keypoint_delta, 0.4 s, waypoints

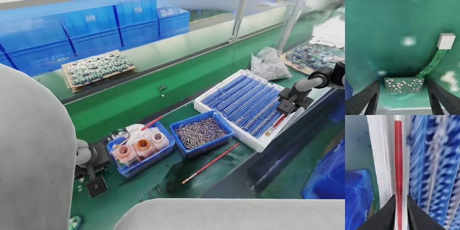R 454 493 488, 0 100 0, -66 0 75, 14. L -255 526 271, -10 98 18, -86 0 -51, 59. Base. Camera 539, 0 71 70, 100 0 0

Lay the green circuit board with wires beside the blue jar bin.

R496500498505500495499501502 L500498500496501498504501502 B500500501
